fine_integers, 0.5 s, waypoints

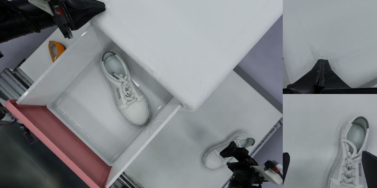R 486 -395 219, 87 0 -49, -1 -100 -1, 88. L 457 192 508, 90 -40 -15, -41 -91 -2, 0. Camera 364 -12 870, 4 4 -100, 68 -74 0
48609,-39549,21875,-27126,151,-15821,8848,45713,19206,50815,21473,-4787,18578,0

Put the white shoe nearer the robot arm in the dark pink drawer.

49536,-43538,16773,-27937,2003,-15445,8890,46184,19284,48017,22279,-4680,17538,0
